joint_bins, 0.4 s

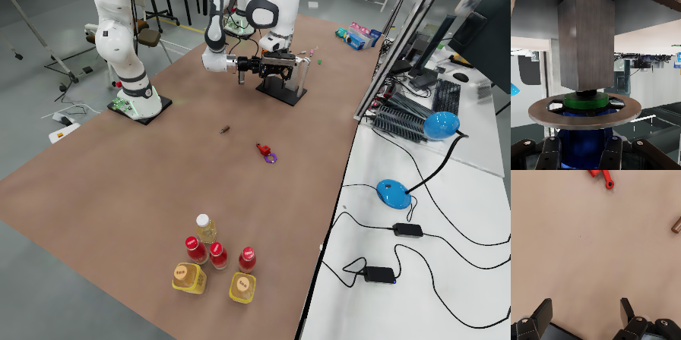R joints 40 18 -15 -108 3 126 90, 555 -257 194, -1 -3 -100, -91 -42 2, 79. L joints -85 66 13 -72 70 87 45, 433 -22 141, 88 48 0, -48 88 0, 40. Camera 834 -1081 767, -20 53 -83, 89 44 6

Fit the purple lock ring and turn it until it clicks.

115 137 128 129 132 134 98 222 128 128 128 128 128 128 128 0
